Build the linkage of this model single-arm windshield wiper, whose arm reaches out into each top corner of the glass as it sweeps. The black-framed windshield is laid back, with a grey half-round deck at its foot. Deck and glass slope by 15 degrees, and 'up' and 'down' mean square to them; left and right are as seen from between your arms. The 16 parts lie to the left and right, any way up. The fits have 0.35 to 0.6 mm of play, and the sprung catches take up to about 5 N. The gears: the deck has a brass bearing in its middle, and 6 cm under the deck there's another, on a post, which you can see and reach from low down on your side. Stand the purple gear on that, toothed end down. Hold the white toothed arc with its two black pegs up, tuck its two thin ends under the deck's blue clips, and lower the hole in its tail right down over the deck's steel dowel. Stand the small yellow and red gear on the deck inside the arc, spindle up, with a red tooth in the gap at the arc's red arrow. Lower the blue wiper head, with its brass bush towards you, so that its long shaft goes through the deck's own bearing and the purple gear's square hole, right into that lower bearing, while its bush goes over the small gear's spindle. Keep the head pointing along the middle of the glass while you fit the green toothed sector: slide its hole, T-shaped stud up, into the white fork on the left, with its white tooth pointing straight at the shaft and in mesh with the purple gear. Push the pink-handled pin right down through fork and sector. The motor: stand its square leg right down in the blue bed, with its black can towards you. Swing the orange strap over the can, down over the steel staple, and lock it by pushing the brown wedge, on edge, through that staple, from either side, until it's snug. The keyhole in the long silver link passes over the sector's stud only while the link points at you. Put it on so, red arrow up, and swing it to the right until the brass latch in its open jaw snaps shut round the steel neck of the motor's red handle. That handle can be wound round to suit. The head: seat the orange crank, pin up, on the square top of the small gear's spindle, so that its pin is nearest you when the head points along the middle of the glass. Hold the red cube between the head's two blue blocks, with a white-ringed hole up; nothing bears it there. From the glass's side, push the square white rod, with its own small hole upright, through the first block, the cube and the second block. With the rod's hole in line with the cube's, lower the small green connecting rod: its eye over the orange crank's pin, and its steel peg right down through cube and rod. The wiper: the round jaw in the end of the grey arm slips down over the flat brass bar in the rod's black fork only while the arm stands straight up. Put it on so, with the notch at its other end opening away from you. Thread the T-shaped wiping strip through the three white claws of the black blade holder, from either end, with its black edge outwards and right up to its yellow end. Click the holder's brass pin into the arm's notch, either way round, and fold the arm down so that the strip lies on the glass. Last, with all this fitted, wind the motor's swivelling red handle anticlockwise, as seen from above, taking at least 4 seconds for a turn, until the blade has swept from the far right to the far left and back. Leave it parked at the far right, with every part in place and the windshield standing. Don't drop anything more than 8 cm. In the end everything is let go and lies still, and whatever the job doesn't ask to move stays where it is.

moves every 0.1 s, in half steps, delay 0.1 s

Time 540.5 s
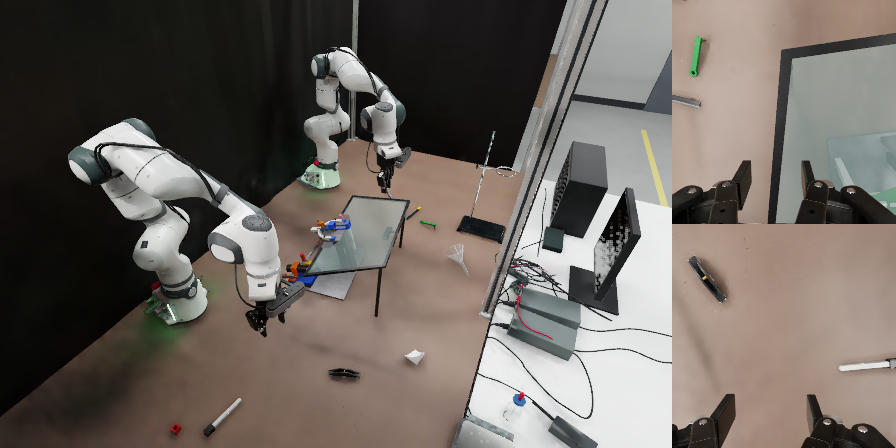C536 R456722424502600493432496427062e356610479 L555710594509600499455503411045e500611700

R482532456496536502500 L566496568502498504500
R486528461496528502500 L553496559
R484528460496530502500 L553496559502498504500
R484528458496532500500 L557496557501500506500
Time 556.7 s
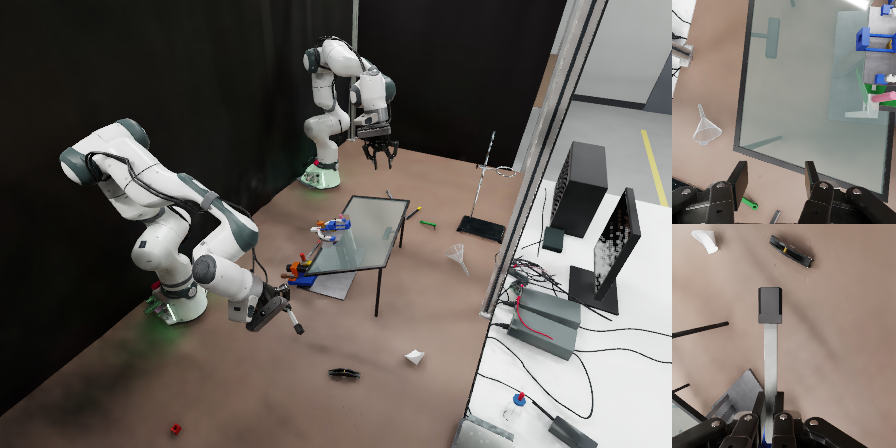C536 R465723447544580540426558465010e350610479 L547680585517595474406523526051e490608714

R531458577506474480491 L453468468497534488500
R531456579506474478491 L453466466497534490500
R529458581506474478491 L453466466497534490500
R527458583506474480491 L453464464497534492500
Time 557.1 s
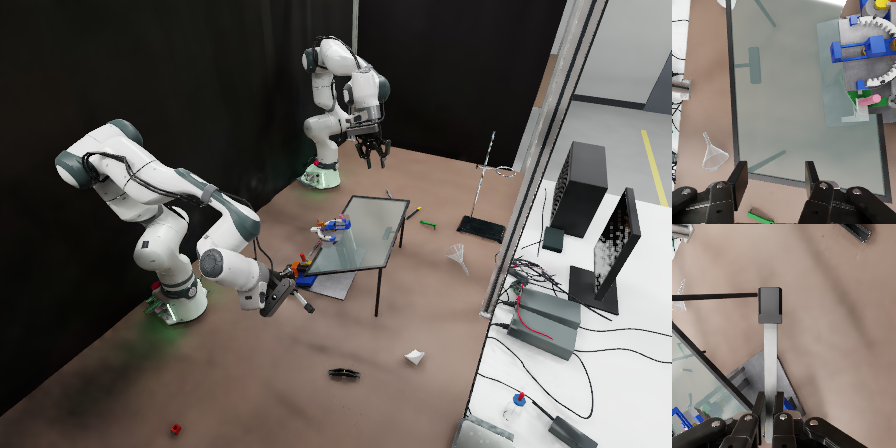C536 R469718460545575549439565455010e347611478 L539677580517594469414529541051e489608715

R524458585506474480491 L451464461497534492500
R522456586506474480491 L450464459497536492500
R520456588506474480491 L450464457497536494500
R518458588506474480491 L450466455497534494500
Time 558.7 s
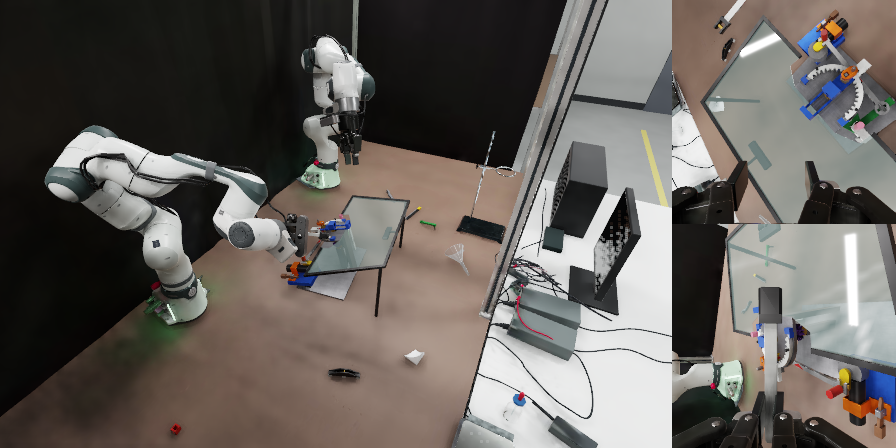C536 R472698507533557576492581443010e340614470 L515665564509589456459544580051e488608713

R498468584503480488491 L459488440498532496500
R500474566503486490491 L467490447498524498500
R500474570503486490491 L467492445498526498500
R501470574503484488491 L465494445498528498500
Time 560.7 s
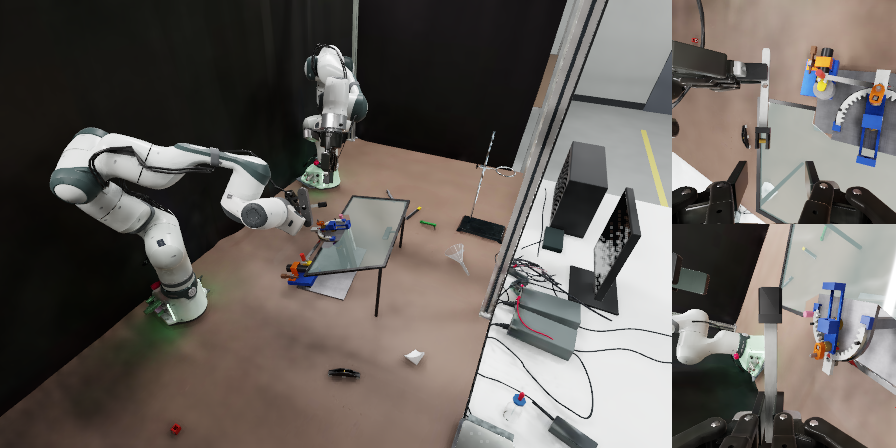C536 R470689531524550583515583446010e341614468 L493671540491587451522550584051e493613692

R502504498 L491518465
L491516467
L493512469
L492508473
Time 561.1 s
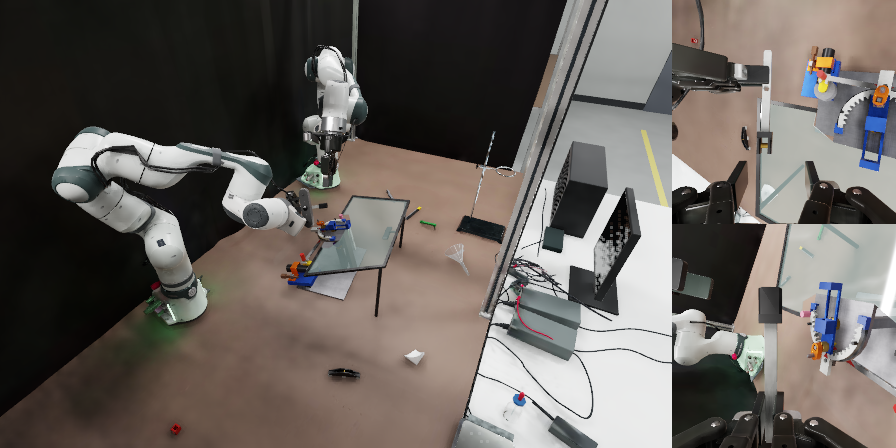C536 R470690530524550583514583446010e342614469 L493673538491587451522550584051e494614691

L492504473
L494502475
L494502475
L494502475
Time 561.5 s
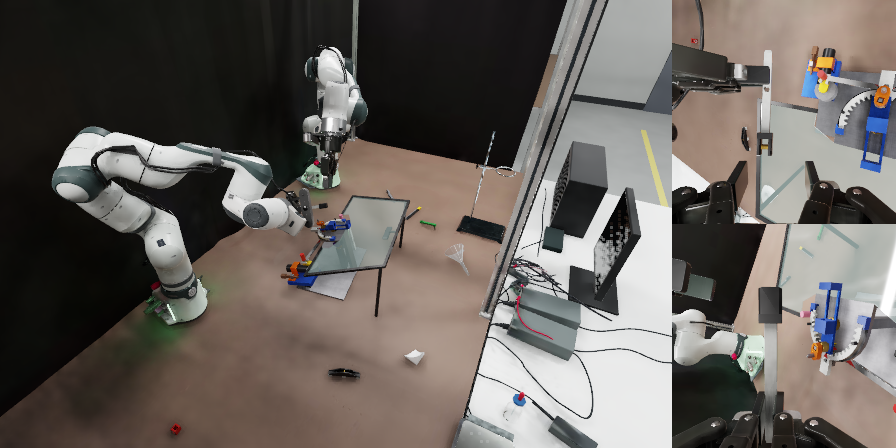C536 R470690530524551583514583446010e342614469 L493673538490586451522550584051e494614690

L494504479
L497504484
L501504492
hold
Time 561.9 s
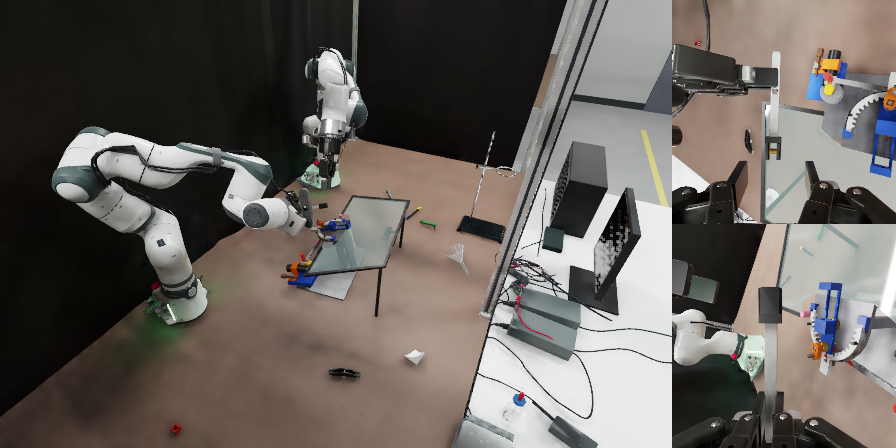C536 R470690530524551583514583446010e342614469 L491674535489586450522551583051e494615688

L505498507
L503496508
L503496508
L501498508
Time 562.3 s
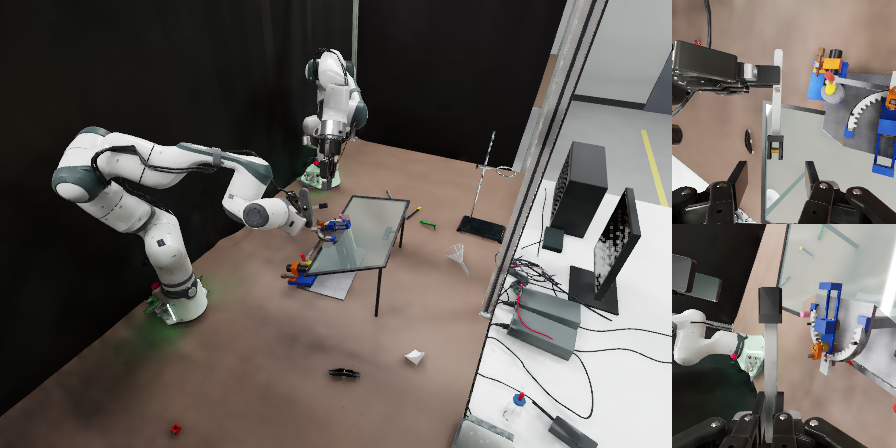C536 R470690530524551583514583446010e342614469 L492674534489586451522551583051e495616687

L501500508
L501500508
L501500508
L501500508
L501500508
L501500508
L501500508
L501500506
L501502506
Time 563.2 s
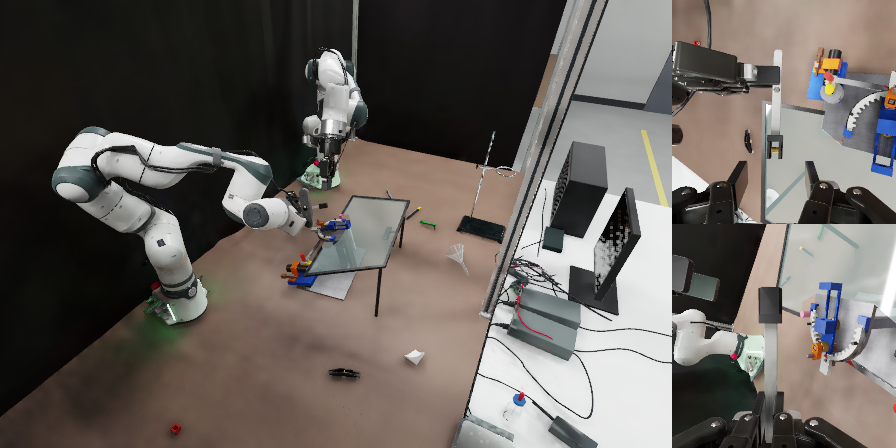C536 R470690530524550583514583446010e342614469 L492674534489586451522550583051e495615687

L502502504
hold
hold
hold
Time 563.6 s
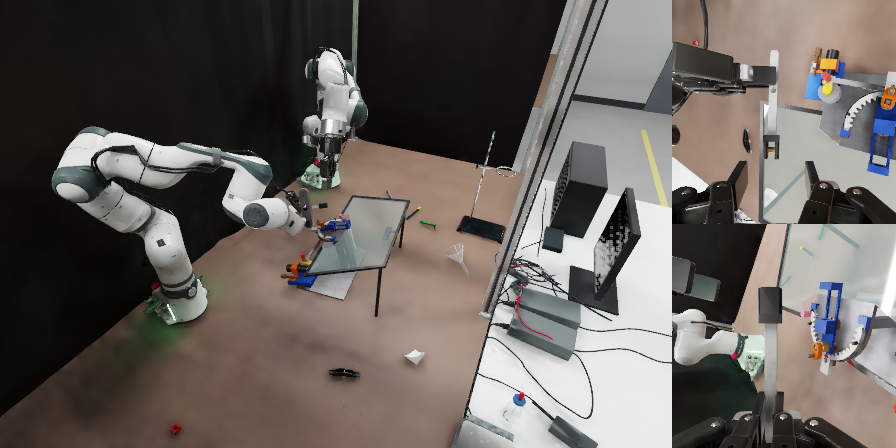C536 R470690531524550583514583446010e342614469 L492674535489587451522550584051e494615688

hold
L499512484500502500500
L499526472
L498538462500504500500
L498544454
L497540449
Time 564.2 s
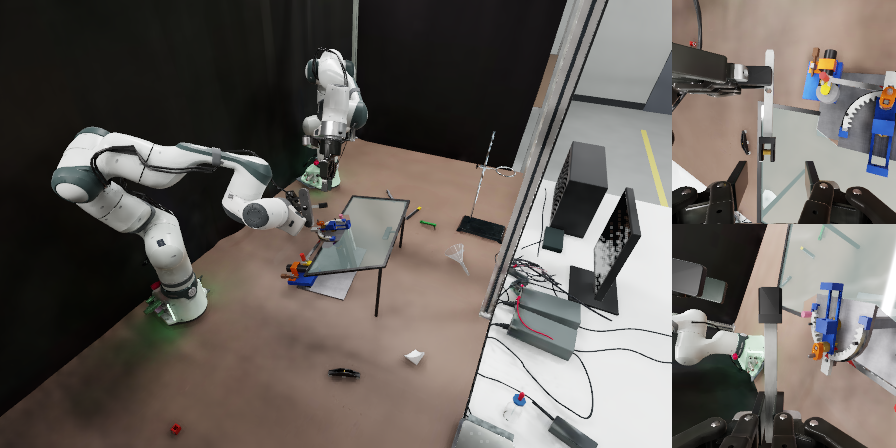C536 R470690530524550583514583446010e342614469 L492676535489587452523549584051e495615687

L497534449
L494526451
L496516457
L496514459
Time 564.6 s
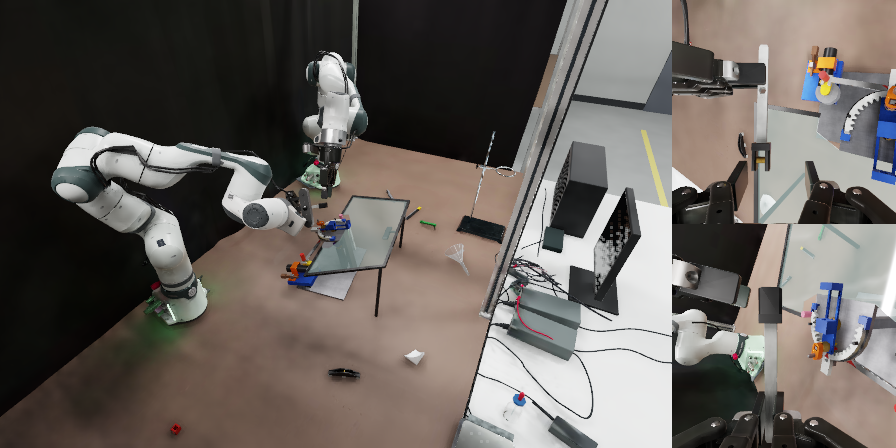C536 R470690530524550583514583446010e342614469 L492681533489587452524549584051e495617684

L496514459
L498512462
L496514459
L496518457
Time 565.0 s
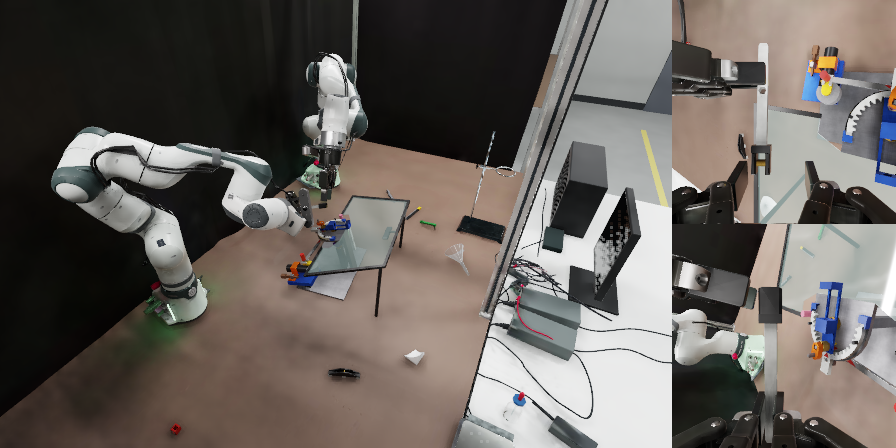C536 R470690530524550583514583446010e342614469 L491683532489587452524549584051e496618683

L496516459
L498512462
L497508464
L499504466
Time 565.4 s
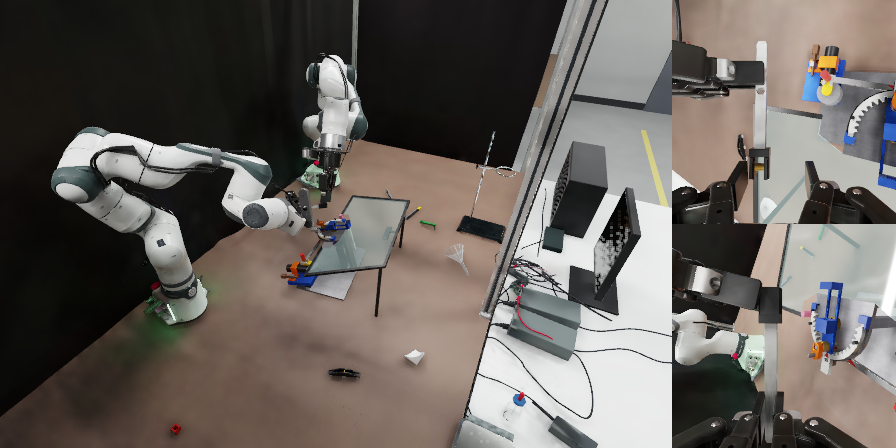C536 R470690530524550583514583446010e342614469 L491685531489587453525549584051e496618681

L499502468
L499502468
L497504470
L496502476
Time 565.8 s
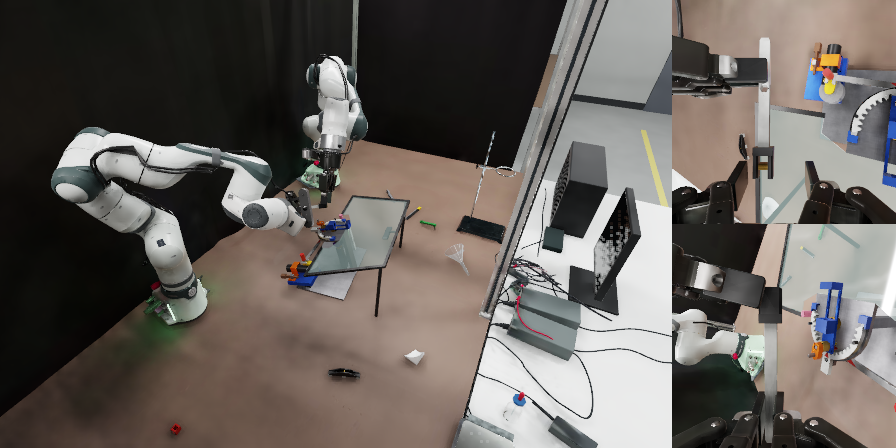C536 R470690530524550583514583446010e342614469 L491685529489587452525549583051e496619680

L497500486
L499498494
L498494502
L499494506
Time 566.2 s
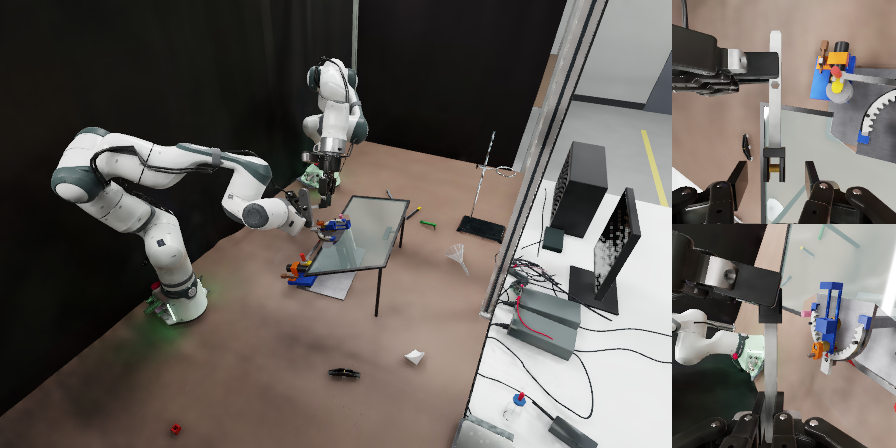C536 R470690530524550583514583446010e342614469 L491686525488587451525550583051e497621677

L499496508
L501500508
L501500510
L503500510
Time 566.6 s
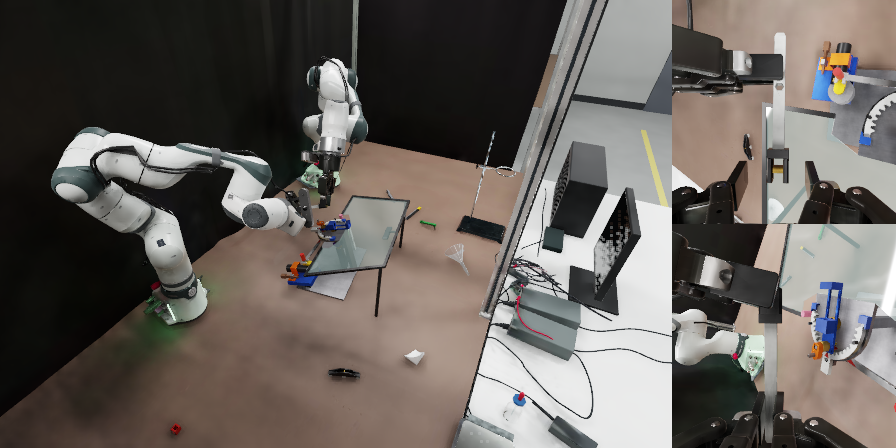C536 R470690530524550583514583446010e342614469 L491685525488586451524550583051e497621677

L503500510
L503500510
L501500510
L501500510
L499500510
L499500508
L499500506
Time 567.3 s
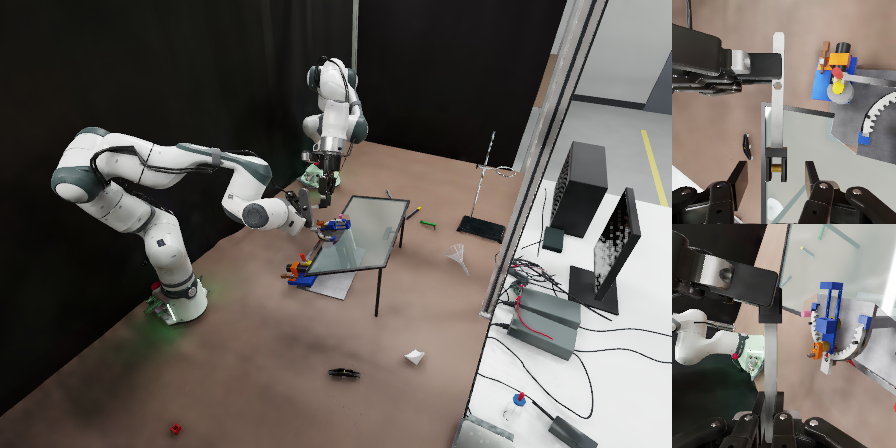C536 R470690530524550583514583446010e342614469 L491685526488586451524550583051e497621677

L500500504
hold
hold
hold
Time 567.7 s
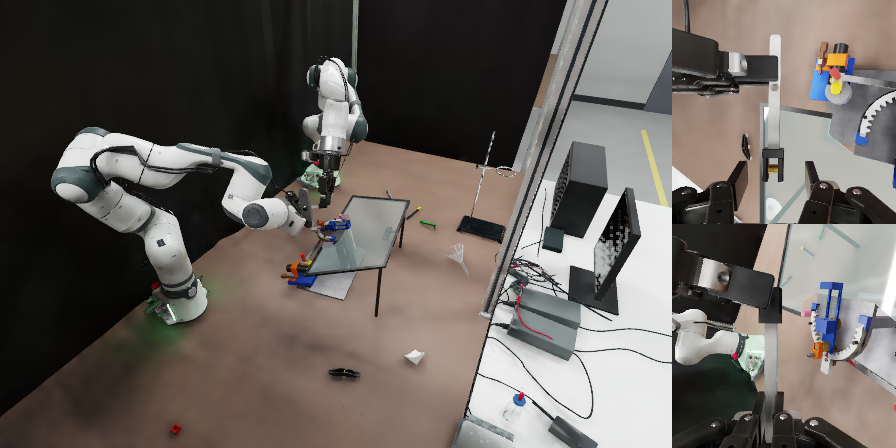C536 R470690530524550583514583446010e342614469 L491685527489587451524550583051e496620678

L500500498500500500460
L500500498500500500460
L500500498500500500460
L500500498500500500465
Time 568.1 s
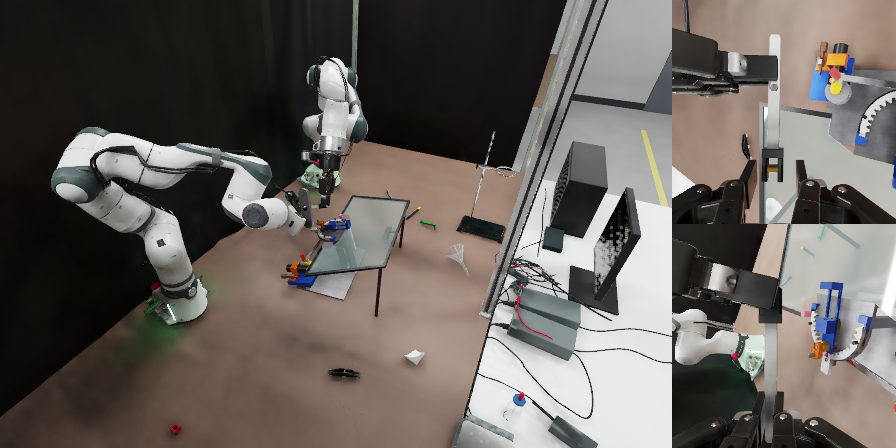C536 R470690530524550583514583446010e342614469 L491685527489587451524550583028e496620678

L500500498500500500481
L502500498500500500483
L502500498500500500483
L502500498500500500483
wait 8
R502498500500500500526
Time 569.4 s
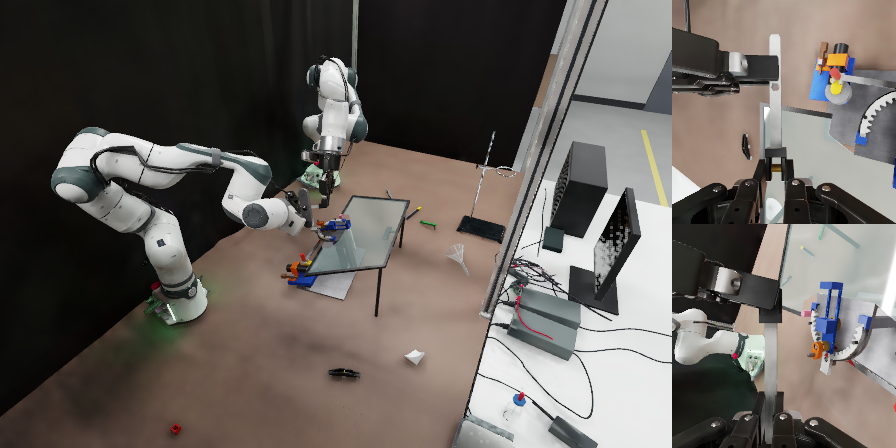C536 R470690530524550583514583446010e342614469 L491685527489587451524550583017e496620678

R502500500500500500526
R502498500500500500526
R502498500500500500516
R500498500 L494500497
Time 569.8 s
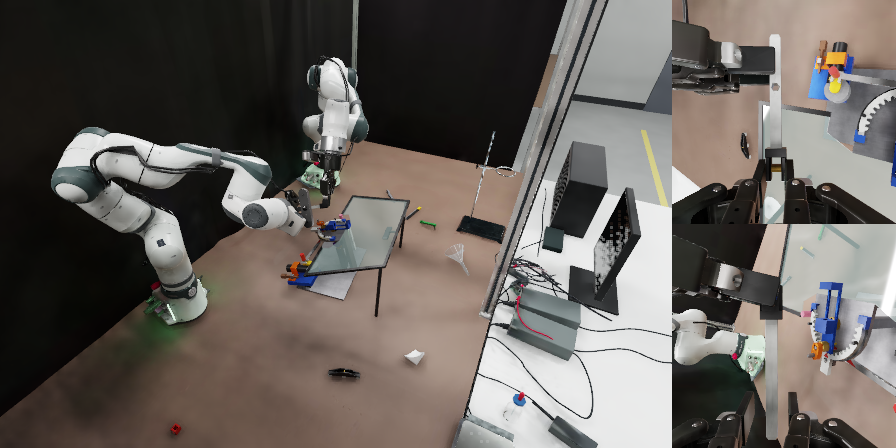C536 R470690530524550583514583446034e342614469 L492685527489587452524550584017e497620678

R500498500 L492500497
R500498502 L492500497
R500500502 L492500497
L492500497
L496500498
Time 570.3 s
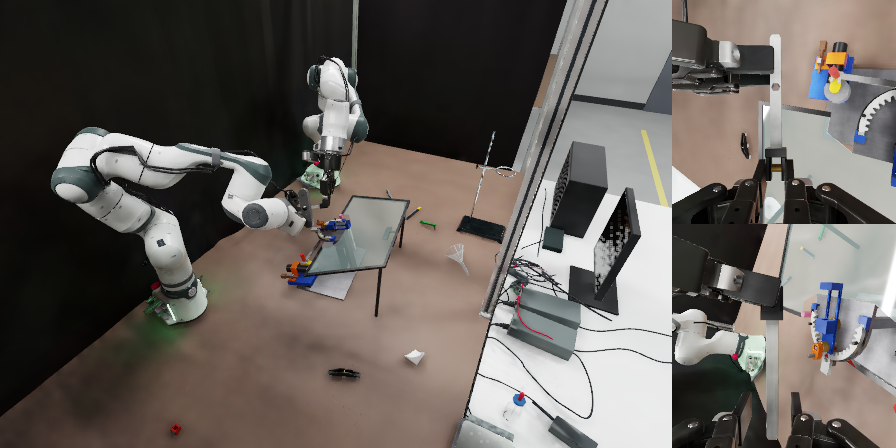C536 R470690530524550583514583446036e342614469 L491685527489587452524550583017e497620678

hold
hold
R494486477
R488472455
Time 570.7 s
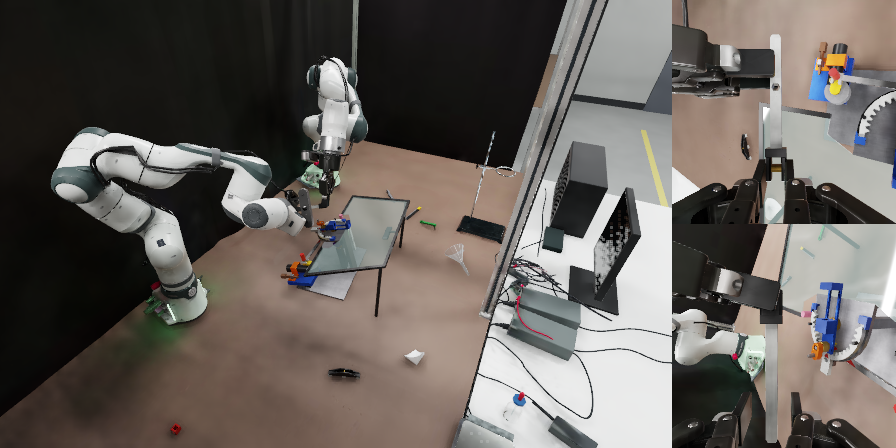C536 R470690530524550583514583446036e341614469 L491685527489587452524550583017e496620678

R480458434
R475448425
R479458446
R482474472
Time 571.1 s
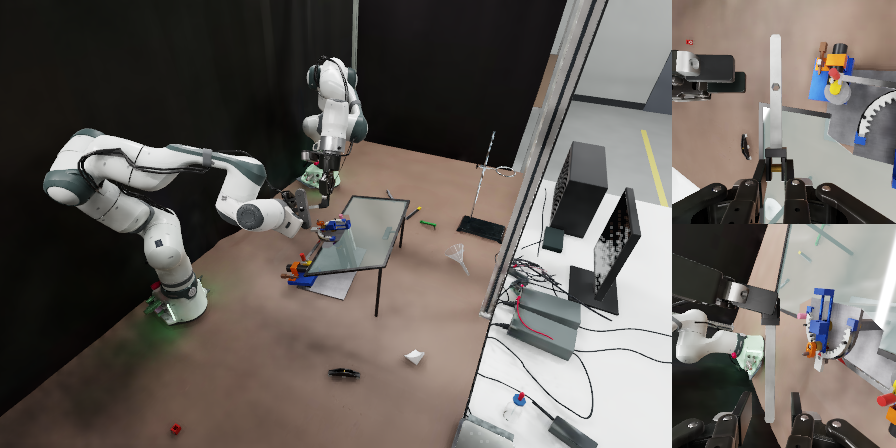C536 R468685521525551583515582445036e337616468 L491685527489587452524550583017e496620678

R489490493
R492502503
R494506503
R494506503
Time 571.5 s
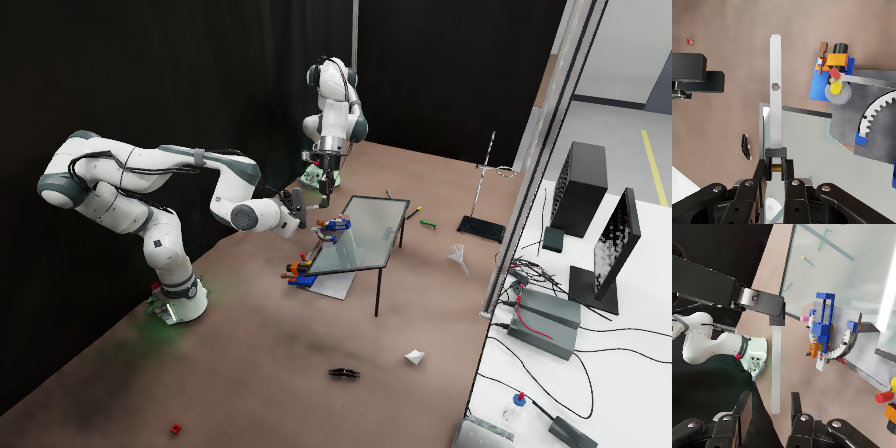C536 R467682519526550583516583446036e334617468 L491685527489587451524550583017e496620678

R496506504
R498504502
hold
hold
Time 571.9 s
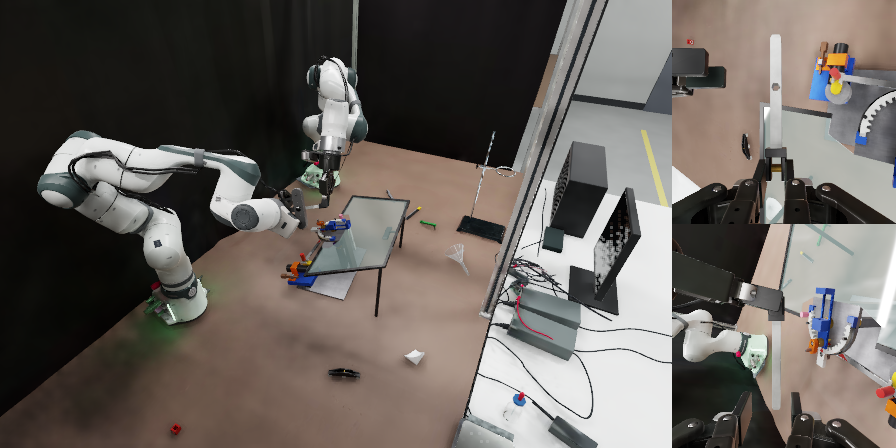C536 R466683519524550583514583446036e334617468 L491685527489587451524550583017e497620678

hold
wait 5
R497506472496500502500 L526504504506502499490
R491510441492502503500 L553510511512502495490
R488512415491504505500 L577514517518502496490
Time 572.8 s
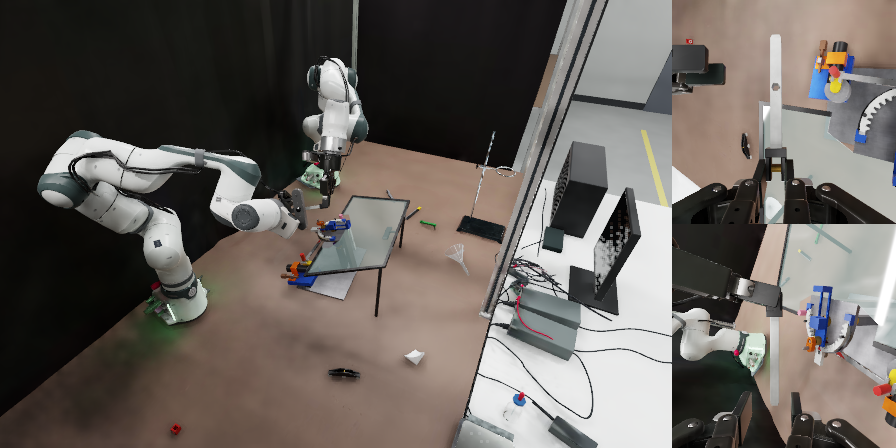C536 R466684518523552582514582445036e334617468 L492686527489587452525549584017e497620678

R491504427494506503500 L563512514516502495490
R491502425494506503500 L565512512518502496490
R487504422491506505500 L563514514520502496490
R484506412491506505500 L573516517523502494490
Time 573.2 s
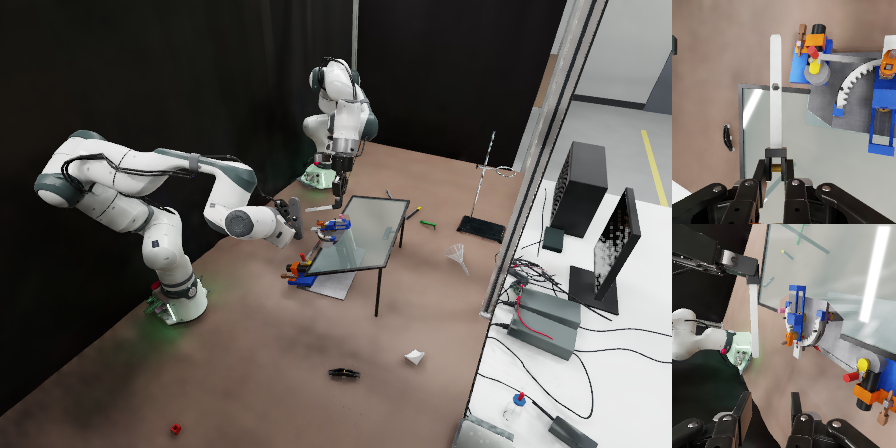C536 R464687506524556579510580441036e333617469 L504688529491591460526541587017e500622676

R490502431494504503500 L557510511516500495490
R488502429494504503500 L561512510516500495490
R487506424491504505500 L563512514518502496490
R484510412489506507500 L573514517520502496490
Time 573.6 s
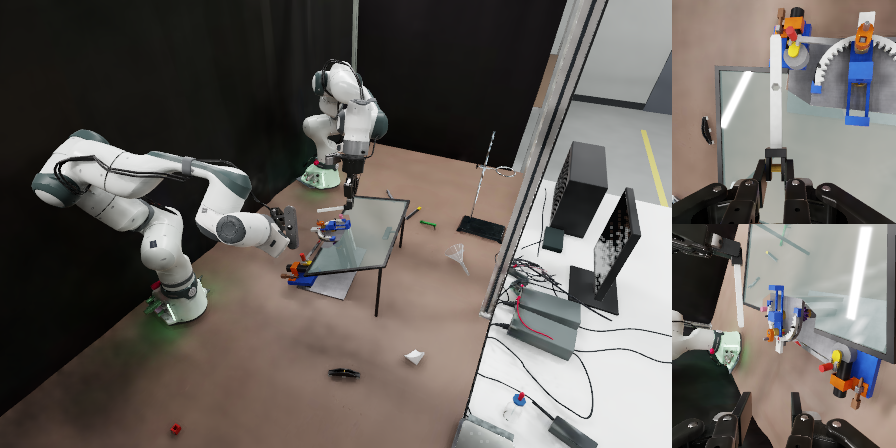C536 R462688495524560576507577437036e331617470 L514690532493594468527533590017e503625673

R488506431493504505500 L557510511516502495490
R487506428491506505500 L561512512516502495490
R483508424489504507500 L565516514520502496490
R480510412487506507500e504498502 L573518517522502496490
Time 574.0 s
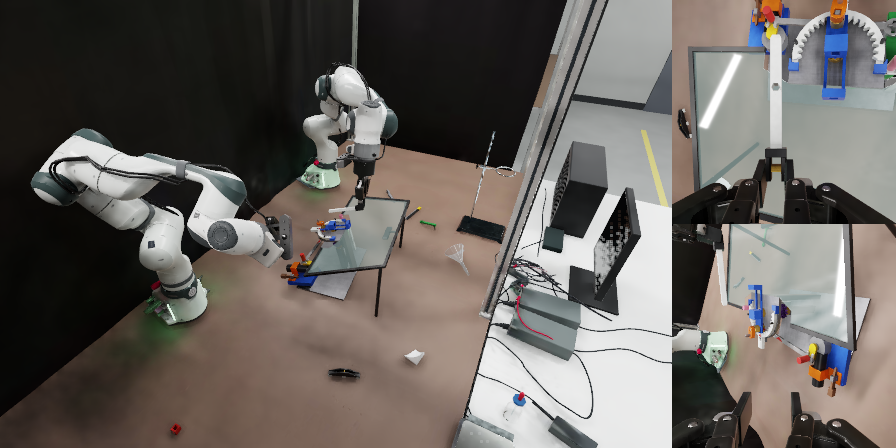C536 R459690484524564573503575433036e331617471 L524692534495597476528525593017e506629669

R486504430491504505500e504498500 L559512509516502495490
R484504430491506505500 L560518507518502496490
R481506426491504507500 L561524510521502494490
R476510415489506509500 L569528512525502494490
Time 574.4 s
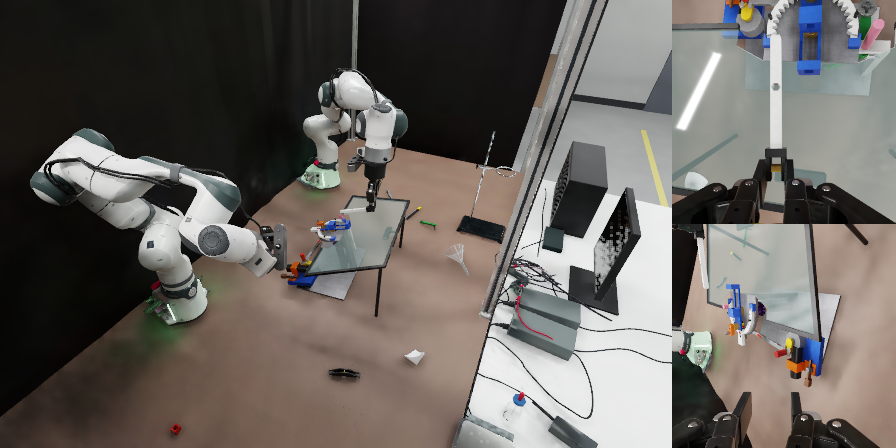C536 R456692473524569568499571429036e331617471 L535696537497599485529515594017e509635664

R482506432491504505500 L554520507518502496490
R480506430489506505500 L540530500514502495490
R477508426489504507500 L528540499514502495490
R471510417487504507500 L524548502514502495490
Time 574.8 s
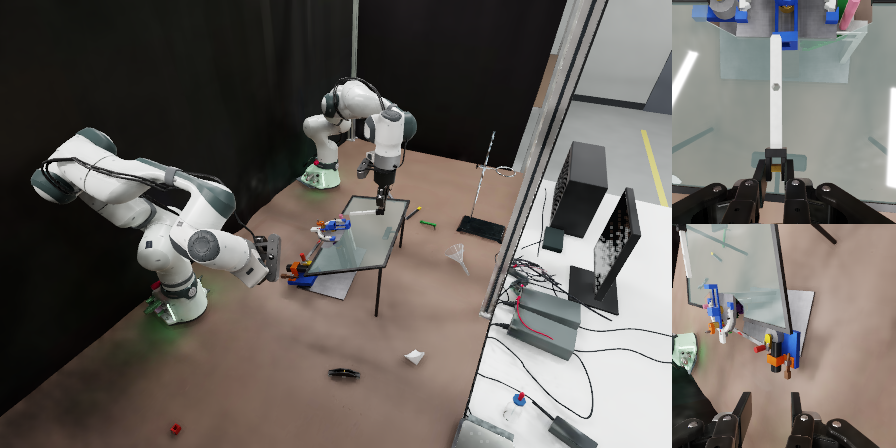C536 R452694462523573564494567426036e332617472 L543701538499600495530505595017e512644657

R478506434491504505500 L514534501512502497490
R478506432489504505500 L508534501506502497490
R475508427487502507500 L502532500e498508496
R469510417485504507500 L500536504
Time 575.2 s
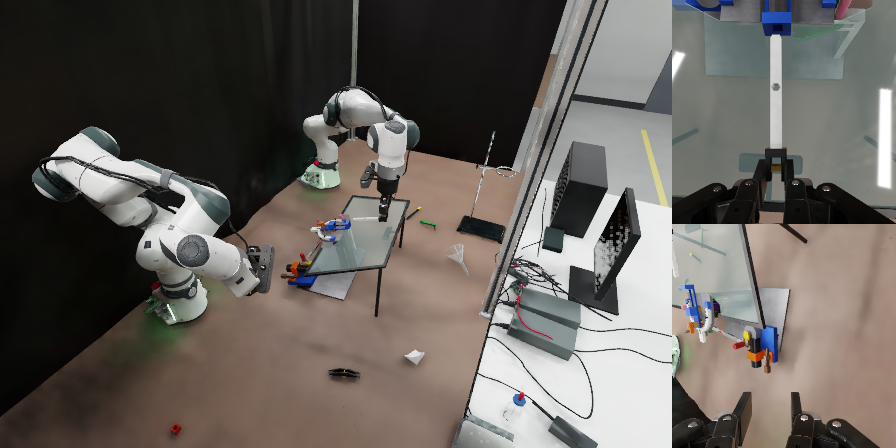C536 R448696451522578559488562422036e333616473 L546708538499600499530501595017e514651653

R476506434489502505500e512496501 L497526506
R474508431489502505500 L497516510
R470508429487502507500 L497504512
R467510419485502507500 L499498512
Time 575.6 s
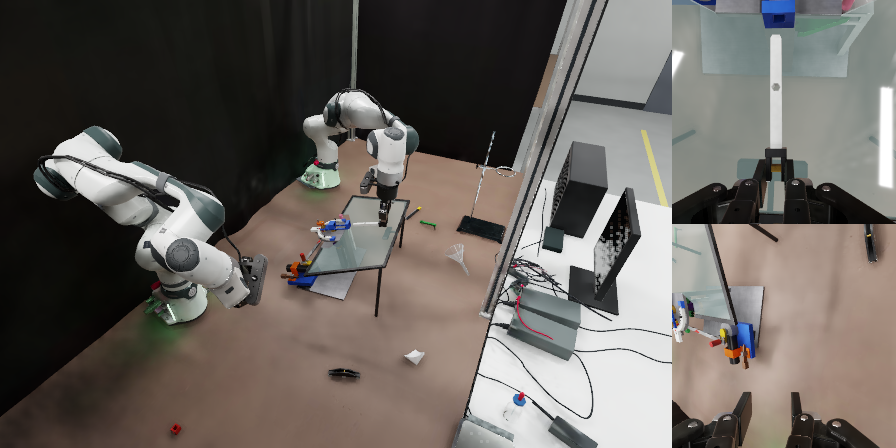C536 R443698440520582553483556419036e334616473 L546713537499600499531501595017e514651653

R476506438489502505500 L499494512
R472506433489502505500 L499494512
R468508429487502507500 L497494512
R463512418485502509500 L497494512
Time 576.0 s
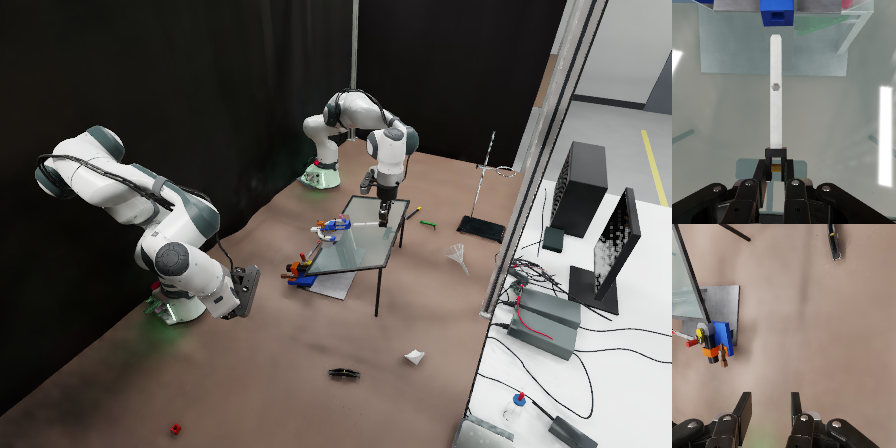C536 R439700430519586547477550416036e336615473 L546713537500600500531500595017e514651653

R472508435488500505500 L497492510
R472508433488500505500 L497494508
R469510427485500507500 L499496506
R464512416483502506500
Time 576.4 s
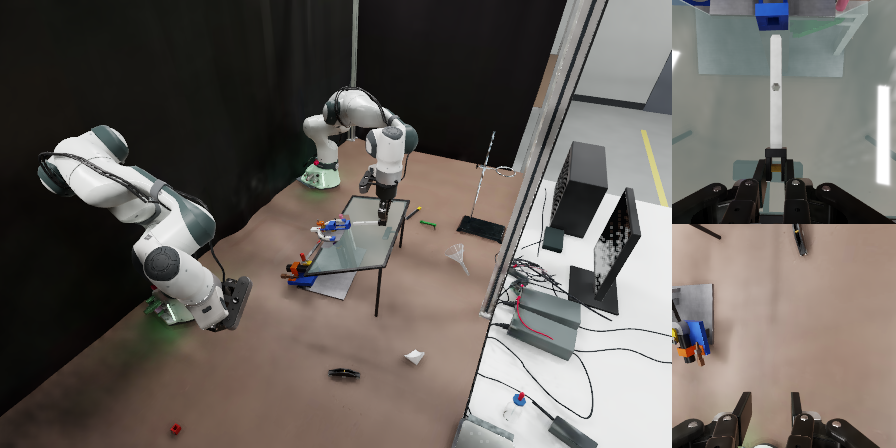C536 R434702420516590541472543414036e338614474 L546712539501600500531500595017e513649654

R474508433488500505500
R474510429486500505500 L502504498
R473512423484500505500 L502502496
R466514413481502506500
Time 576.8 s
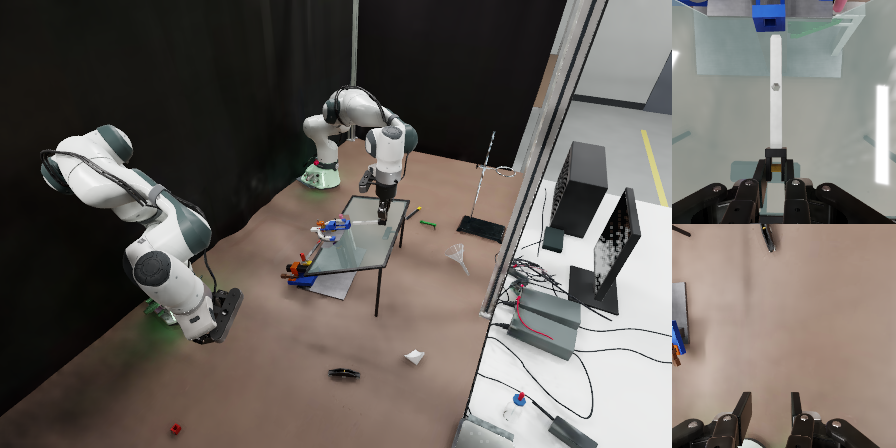C536 R428704409513593534468536413036e341613474 L546712539501600501531499595017e513648654

R474510431486500505500 L500500496
R472510429486500505500 L498500496
R471512423483500506500 L498500496
R466514411481502506500 L498500496
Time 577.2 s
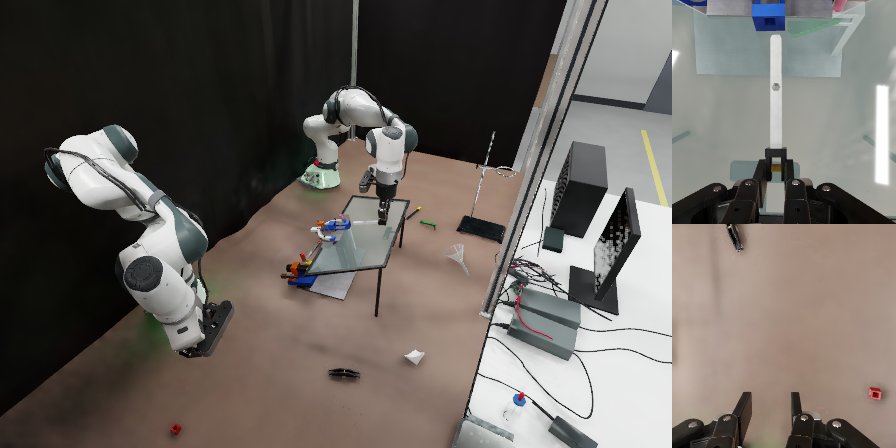C536 R423706399510596527463528411036e344612474 L546712539501600501531499595017e513648654

R474510429486500505500 L498500496
R473510427485500507500 L498500496
R469512423485500509500 L498500496
R468512415483500508500e543496488 L498500496
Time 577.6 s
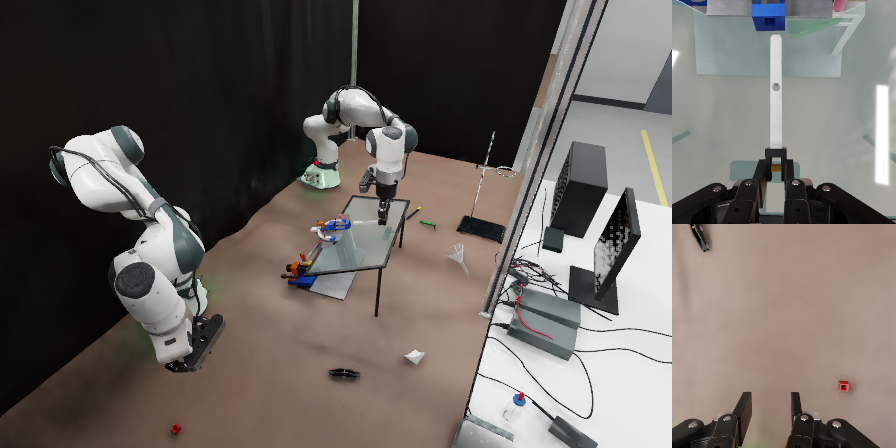C536 R418708389506598520459521411036e349612473 L546712539501600500531499595017e513648654

R472510429485498507500e537498489 L498500496
R478508436488498505500 L498500496
R485506446489498505500 L498502496
R488504451490498503500 L498502496
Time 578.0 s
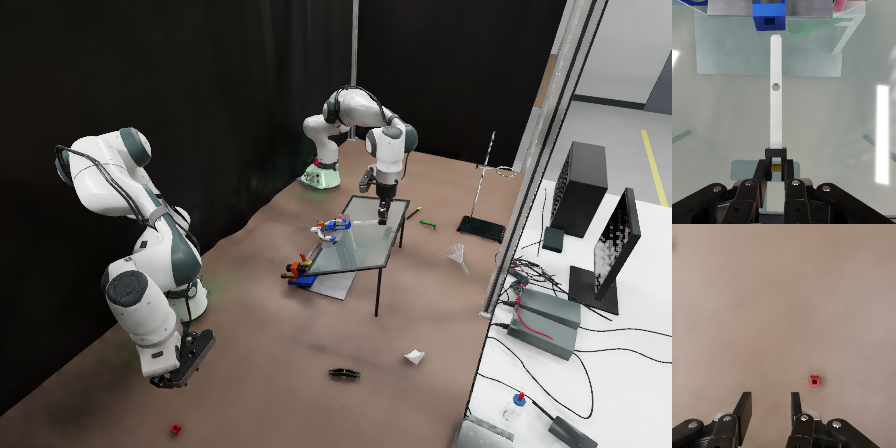C536 R413710379503599513455513411036e354611472 L546712539501600500531499595017e513648654

R492504455490496503500 L498502498
R496504461492496503500 L498504498
R497502468494494501500 L498504498
R499502472494494501500 L498502498
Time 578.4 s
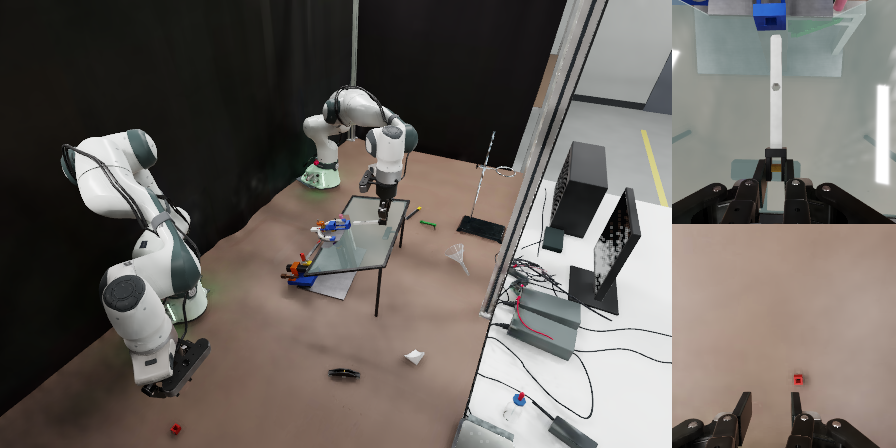C536 R410711373500600509454508412036e357611471 L546712539501600500531500595017e513648654

R500500474494496499500
R502500474494496499500
R500500476496496500500
R502500480496494498500
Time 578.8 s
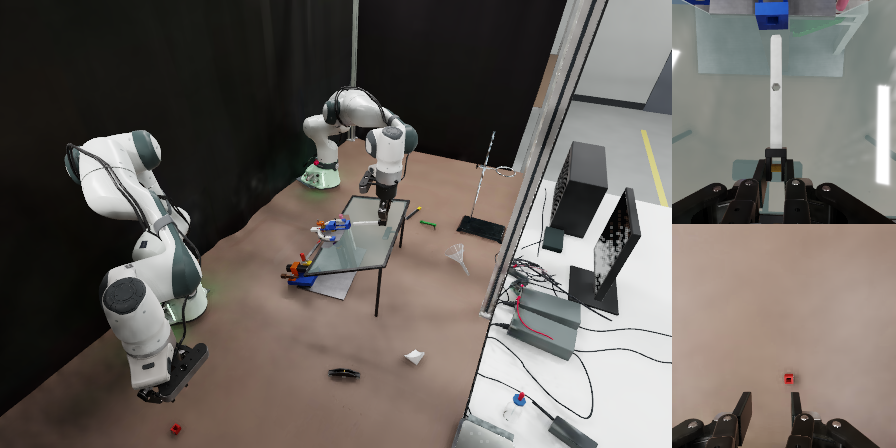C536 R409712370498600507453505412036e360611471 L546712538501600500531500595017e513649654

R505498484498494498500
R511498491498494496500
R513498493498494496500
R512498495499494494500
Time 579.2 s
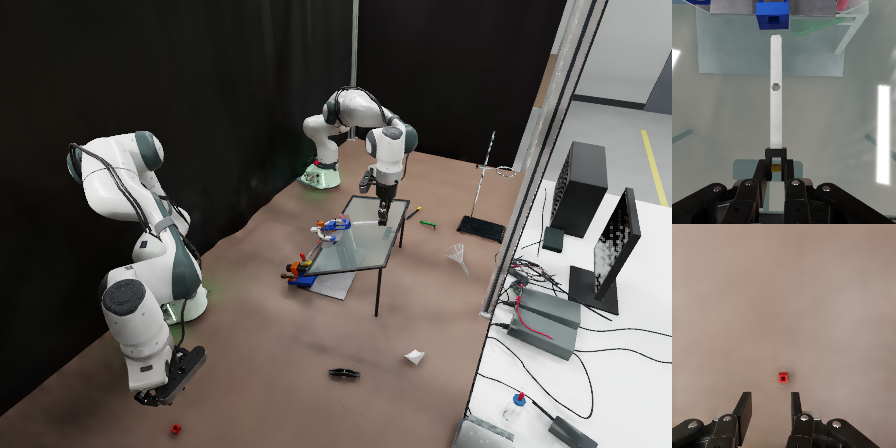C536 R408712369497600506453504412036e361611471 L546712538501600500531500595017e513649654

R512498495499494494500
R510498497500496496500
R510498499
R508498501
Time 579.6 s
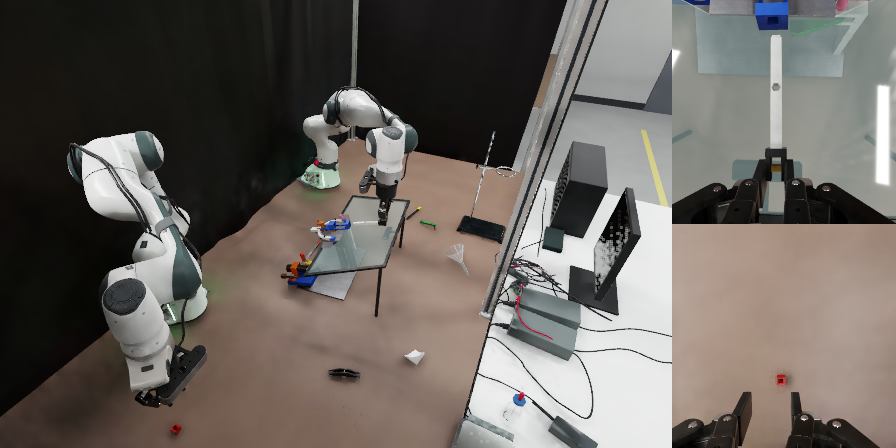C536 R408711368497600505455503411036e361611471 L546712539501600500531500595017e513649654

R504500500
hold
hold
hold
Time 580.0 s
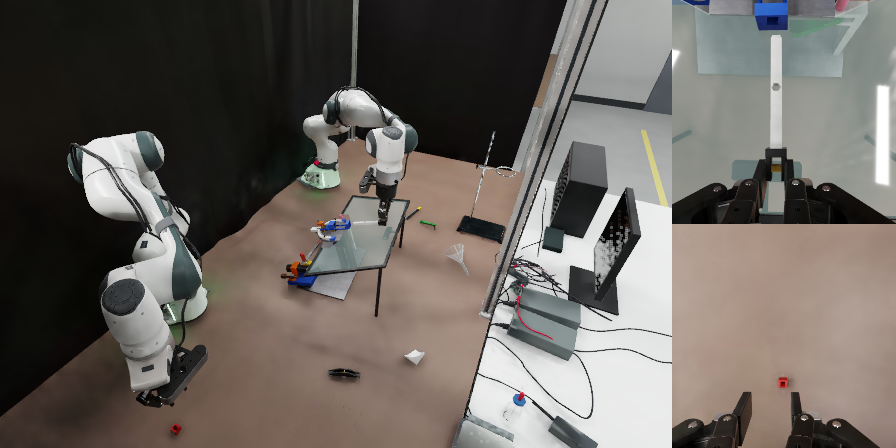C536 R409711368499600505455504411036e362611470 L546712539501600500531500595017e513649654

hold
hold
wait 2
R489516505508514503527
R479532508516530505526
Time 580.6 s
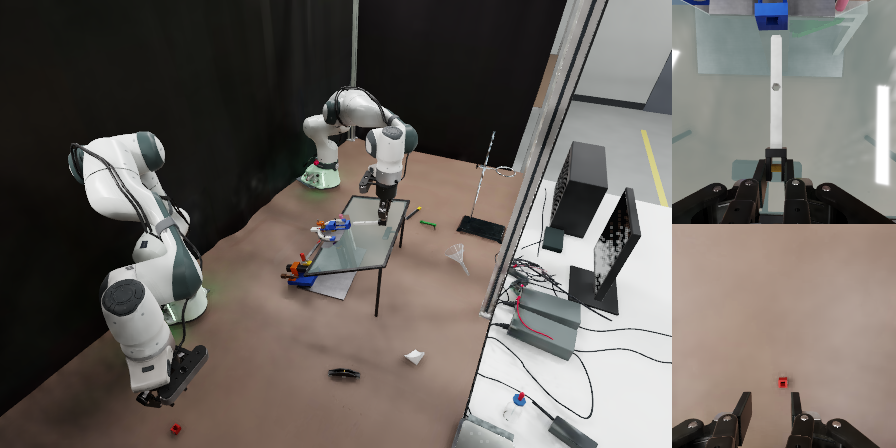C536 R409712368499600506455505411036e363611470 L546712539501600500531500595017e513649654

R469546509521540510526
R461552506525546516514
R459556504524548520500
R458558502524550522500
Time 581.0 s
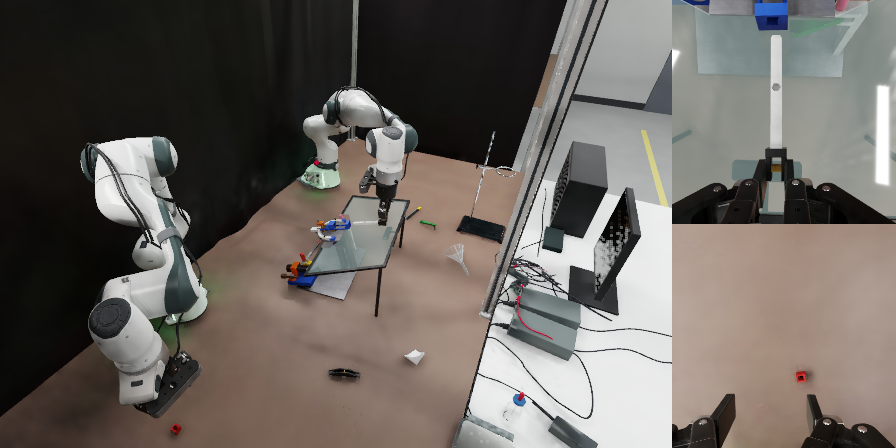C536 R407717371501598517440515422062e373612469 L546712539501600500531500595017e513649654

R456560502526552522500
R455558504526552522500
R457558506528552521500
R459556506528552519500
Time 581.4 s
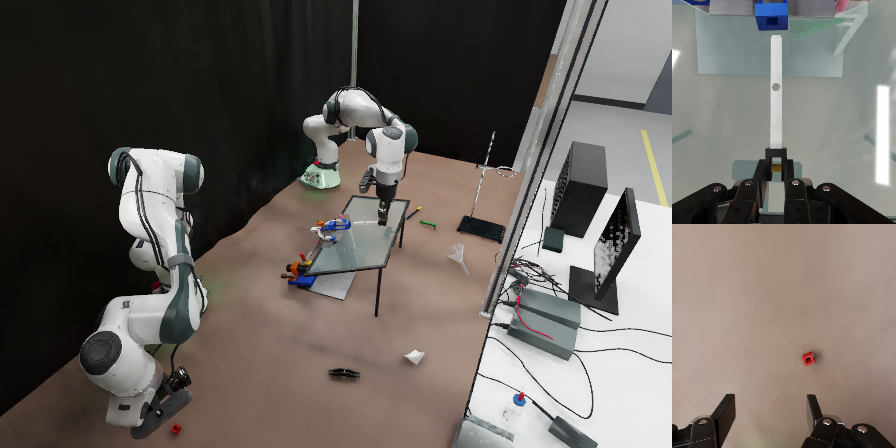C536 R401726372499595530422518440062e389618464 L546712539501600500531500595017e513649654

R461556508529554517500
R463554507529554517500
R463554509529554517500
R465552507529554517500
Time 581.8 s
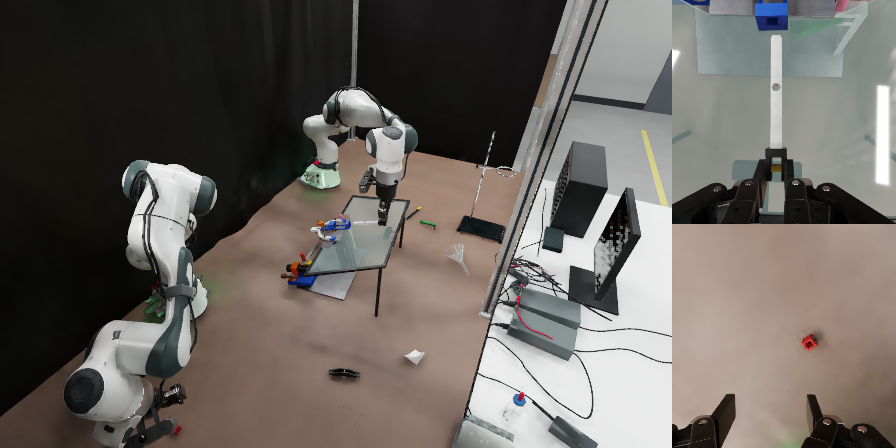C536 R397734373502591542409519464062e398626455 L546712539501600500531500595017e513649654

R465554507529554517500
R467552507529554517500
R467552507531554517500e494552429
R469552505531554517500e488552429
